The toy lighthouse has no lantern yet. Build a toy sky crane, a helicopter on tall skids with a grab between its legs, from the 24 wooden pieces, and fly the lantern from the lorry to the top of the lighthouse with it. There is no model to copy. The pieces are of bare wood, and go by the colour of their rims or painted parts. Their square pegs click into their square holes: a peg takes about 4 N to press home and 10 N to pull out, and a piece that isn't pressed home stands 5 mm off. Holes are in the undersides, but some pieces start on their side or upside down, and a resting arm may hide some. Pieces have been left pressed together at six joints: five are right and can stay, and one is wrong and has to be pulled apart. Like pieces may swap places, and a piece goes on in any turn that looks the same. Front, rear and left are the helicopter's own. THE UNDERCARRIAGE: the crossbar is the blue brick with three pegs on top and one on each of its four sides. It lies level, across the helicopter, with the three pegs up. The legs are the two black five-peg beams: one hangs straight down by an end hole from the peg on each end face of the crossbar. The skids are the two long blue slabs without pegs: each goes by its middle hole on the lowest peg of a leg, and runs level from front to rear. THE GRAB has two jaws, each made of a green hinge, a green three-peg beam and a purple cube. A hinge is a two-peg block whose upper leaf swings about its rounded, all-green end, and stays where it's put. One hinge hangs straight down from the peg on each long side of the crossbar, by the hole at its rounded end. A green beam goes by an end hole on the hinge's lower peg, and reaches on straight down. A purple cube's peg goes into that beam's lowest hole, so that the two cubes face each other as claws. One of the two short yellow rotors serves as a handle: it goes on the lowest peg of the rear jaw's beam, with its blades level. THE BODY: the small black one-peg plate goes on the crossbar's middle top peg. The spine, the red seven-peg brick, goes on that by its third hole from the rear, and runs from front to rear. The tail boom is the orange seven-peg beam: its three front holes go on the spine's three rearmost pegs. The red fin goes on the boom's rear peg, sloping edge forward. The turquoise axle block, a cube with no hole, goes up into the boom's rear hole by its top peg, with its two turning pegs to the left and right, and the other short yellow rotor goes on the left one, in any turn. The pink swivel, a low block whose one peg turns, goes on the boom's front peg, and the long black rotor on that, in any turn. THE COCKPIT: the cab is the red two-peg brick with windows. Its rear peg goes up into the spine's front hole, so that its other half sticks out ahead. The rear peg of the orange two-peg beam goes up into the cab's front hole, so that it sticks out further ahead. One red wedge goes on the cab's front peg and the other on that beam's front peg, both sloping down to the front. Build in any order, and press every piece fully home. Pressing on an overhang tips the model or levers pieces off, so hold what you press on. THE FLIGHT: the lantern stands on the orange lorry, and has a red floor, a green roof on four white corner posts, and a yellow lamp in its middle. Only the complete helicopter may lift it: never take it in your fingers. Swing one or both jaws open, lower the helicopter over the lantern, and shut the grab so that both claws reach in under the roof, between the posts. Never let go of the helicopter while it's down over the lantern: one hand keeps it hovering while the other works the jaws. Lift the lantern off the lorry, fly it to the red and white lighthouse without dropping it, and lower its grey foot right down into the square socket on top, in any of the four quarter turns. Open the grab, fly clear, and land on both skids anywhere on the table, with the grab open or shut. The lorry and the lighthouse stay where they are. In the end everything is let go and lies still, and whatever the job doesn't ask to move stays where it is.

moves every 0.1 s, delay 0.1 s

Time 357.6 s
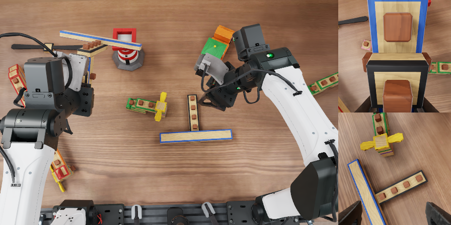C571 R525682323451587506544519588061 L450662320501581559599508488031

R499538514477542478500 L478478498505483499490
R499537513480543477500 L486484501504490502490
R499537515484544476500 L488485501504493503490
R500537514488544476500 L488485501504495504490
R501536513491544475500 L489485501504496504490
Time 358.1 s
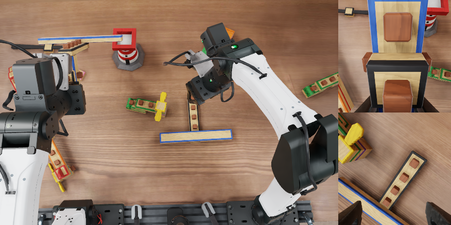C571 R521695327475597499584522550061 L446659319496580559600502504031

R502532511495541476500 L491488501504496504490
R502529511498537478500 L494493500502497503490
R504520509500526484500 L496496500
R505513508501517489500 L499498500
R505508506501509492500
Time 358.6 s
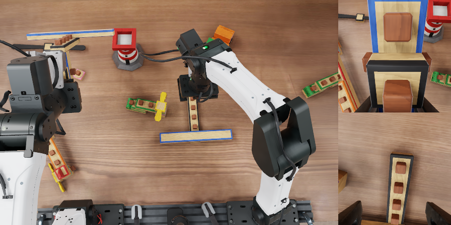C571 R520704330495600497599505510061 L443656319490578562599506508031

R503507505501505494500
R502509504501502494500
R501510503500501495500
R501508502500500496500
R500504502
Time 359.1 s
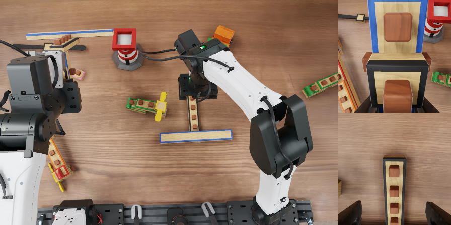C571 R521706331500600497600500504061 L443656319490578562599506509031

R500500502
hold
hold
hold
R498511498
R497522496
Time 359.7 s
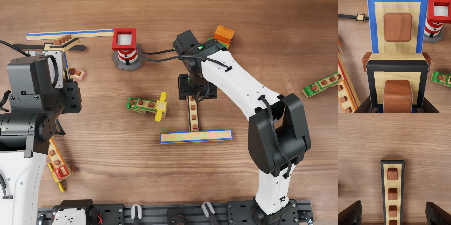C571 R521706331501600498600499504061 L443656319490578562599506509031

R499530494
R504535489495499498500
R505532489495500498500
R505528491496500498500
R505523491497500499500
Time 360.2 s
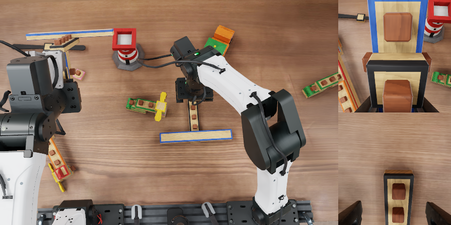C571 R519715332501600499600499505061 L443656319490578562599506509031

R505521491497500499500
R505517490497500499500
R505515490497500499500
R505512491497500499500
R505510491497500499500
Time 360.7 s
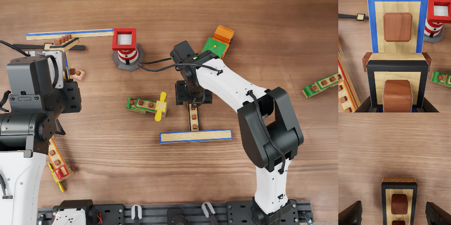C571 R519719332501600500600499505061 L443656319490578562599506509031

R505510491497500499500
R505509491497500499500
R505509491497500499500
R504507493
R502504496499500500460
R501502498499500500460
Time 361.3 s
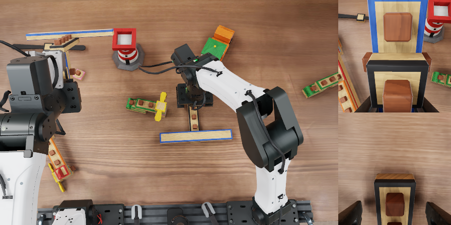C571 R520721330502600498600498505050 L443656319490578562599506509031

R500500500500500500460
R500500500500500500470
R500500500500500500470
R500500500500500500470
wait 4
R501490500
R502481501
R502464503504495504490 L516498507501498492490
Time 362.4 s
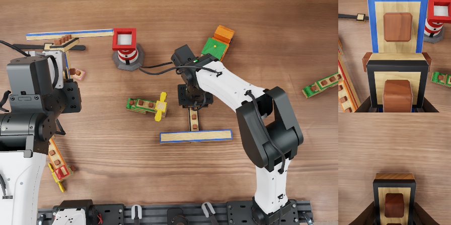C571 R521721330502600497600498505031 L443656319490578562599506509031

R501449506508491508490 L531495513503497483490
R501430509516482513490 L548492520502494472490
R504419507521475517490 L558488525502493464490
R508420500524469516490 L566483524500491459490
R508427494526465514490 L571481520497491456490
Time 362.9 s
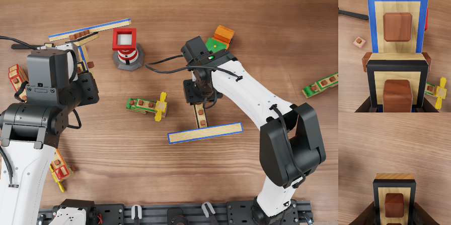C571 R523704329493599508598506521031 L457655324507578562597481513031

R509434489528463511490 L574482515492491455490
R509437486529462509490 L576485511488491455490
R510440483531463505490 L576492504483492456490
R509442481533464503490 L576496499480493457490
R509446477534465500490 L575501492476495459490
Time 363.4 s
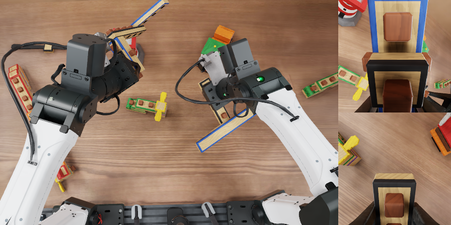C571 R529681325471590534580503560031 L485651329542571557572436526031

R509449476536467498490 L575506486472496461490
R508453474537468496490 L571515478467498465490
R508455473537470494490 L567522473463499469490
R506460472538471491490 L558523471463500475490
R505463472538473489490 L551520471465501479490
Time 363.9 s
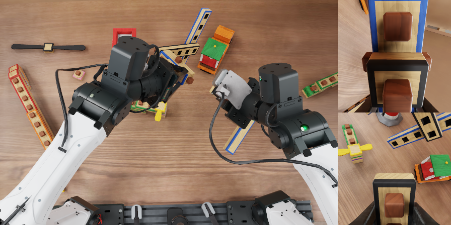C571 R534664315457570557553469579031 L513651325571558539537422550031

R501472476534476489490 L532514480476501486490
R497478482531480489490 L516511488484501492490
R491489494522485492490 L506509494491501497490
R488497502514490495490 L505509497495501499490
R490499502508494497490 L504509499497502500490
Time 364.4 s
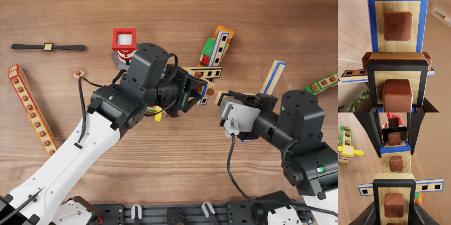C571 R535657310448551569529435570031 L522654319580554527525430567031

R494498499504496498490 L503509499
R498494498504498499490 L503508499
R499492499504499500490 L502505499
R499492498504499500490 L501502500
R499492498504499500490
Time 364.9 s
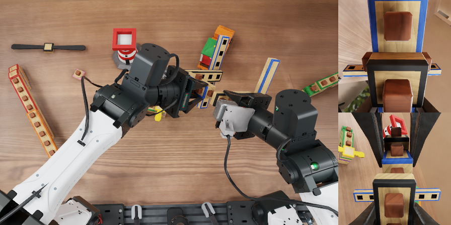C571 R533659311447551568526433570031 L523656319580555524525432569031

R500492498504499500490
R500493499503499500490
R500495499
R500497500
R500497500
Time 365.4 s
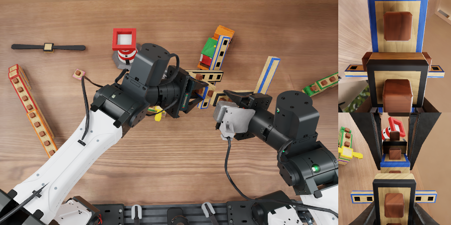C571 R533658311446549569525431568031 L523656319580555524525432569031

R500497500
R500497500
R500497500
R500497500
R500497500
R499497499
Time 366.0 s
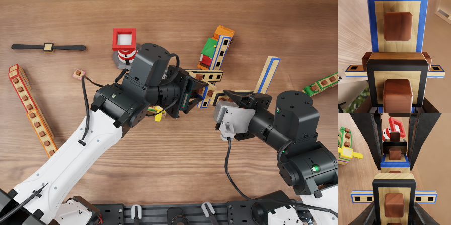C571 R533658310446549569524431568031 L523656319580555524526432569031

R499497500
R500497500
R500498500
R500498500
R500498500
R500498500
R500498500
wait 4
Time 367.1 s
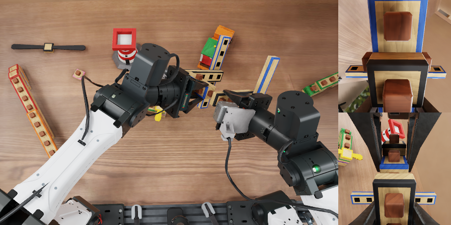C571 R533657310446548568524431568031 L523656319580555524526432569031

hold
L501498498
L501496496501499501490
L502495495
L502494495
L500494497
L499493498
L498493498
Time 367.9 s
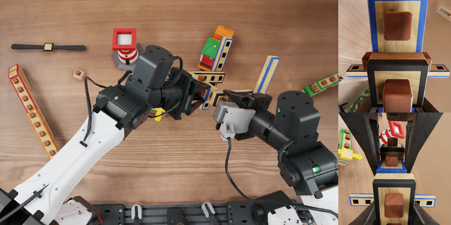C571 R533657310446548569524431568031 L524656318580555524527432568031

L499492498
L499492497
L500491496
L499491497
L498491498
L498491498
